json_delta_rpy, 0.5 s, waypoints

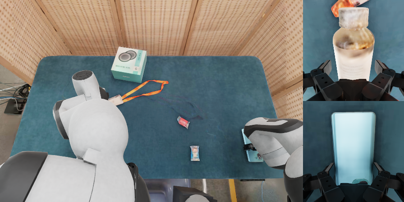R 306 -524 15, 0 0 -100, 12 -99 0, 72. L 343 252 42, -31 0 -95, 3 -100 -1, 85. Camera 166 -19 859, 37 3 -93, 10 -99 1

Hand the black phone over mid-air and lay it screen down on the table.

{"right": {"position": {"x": -0.9, "y": 0.4, "z": -0.5}, "rotation": {"roll": 0.1, "pitch": 0.0, "yaw": 0.2}, "grip": 1.00}, "left": {"rotation": {"roll": 0.1, "pitch": 0.2, "yaw": 0.6}, "grip": 0.60}}
